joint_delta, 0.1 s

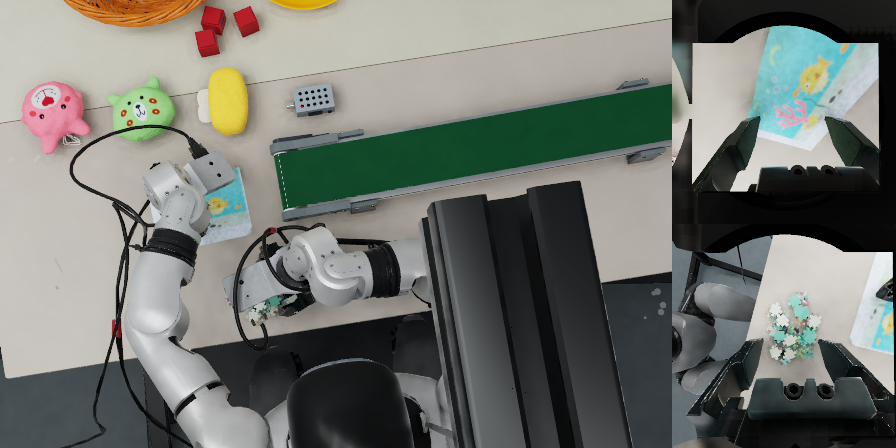R joints -68 -14 58 -13 0 73 65, 202 78 46, -10 36 -93, 97 25 0, 65. L joints -81 40 -76 40 -4 48 -74, 343 190 14, -2 6 -100, -91 -41 0, 76. Camera 89 7 1240, 15 -3 -99, -18 -98 0

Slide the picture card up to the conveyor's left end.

R500500500500500500500501 L499462498507497520501499
